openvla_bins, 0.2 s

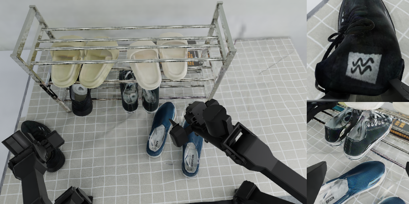R 95 40 686, -53 -35 78, 79 -55 29, 86. L -447 183 804, -40 -1 92, 74 -59 31, 21. Camera 864, 0 -47 -88

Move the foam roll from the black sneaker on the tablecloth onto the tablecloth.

128 128 128 128 128 128 255 127 128 130 128 128 128 64
